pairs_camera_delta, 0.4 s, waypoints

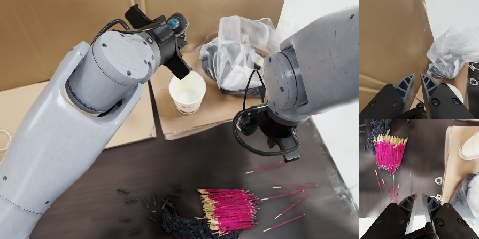R 169 38 806, -1 39 92, -26 -89 37, 9. L -4 -161 772, 38 -42 82, 66 75 8, 12. Camera 845, 0 -41 -91

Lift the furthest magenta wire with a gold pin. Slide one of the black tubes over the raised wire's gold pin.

R: position x=+19 y=+31 z=+31 rotation rx=-1.5 ry=+0.0 rz=-0.6 grip=-1 | L: position x=-13 y=-7 z=+29 rotation rx=-9.1 ry=-9.3 rz=+10.5 grip=-1
